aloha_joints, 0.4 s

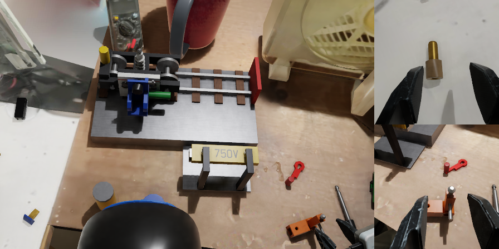R joints 110 -67 -41 -21 81 -45 40, 120 -315 88, 84 27 -47, 30 -95 -1, 39. L joints 11 78 42 -18 -40 66 -53, 252 306 56, 59 -27 -76, -44 -90 -2, 43. Camera -3 -2 716, 46 -10 -88, -5 -99 9
[0.190, 1.358, 0.725, -0.305, -0.694, 1.154, -0.924, 0.52, 1.920, -1.164, -0.712, -0.367, 1.409, -0.780, 0.699, 0.47]

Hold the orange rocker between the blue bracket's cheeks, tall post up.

[0.241, 1.389, 0.787, -0.266, -0.671, 1.229, -0.966, 0.54, 1.940, -1.147, -0.706, -0.363, 1.400, -0.774, 0.693, 0.47]
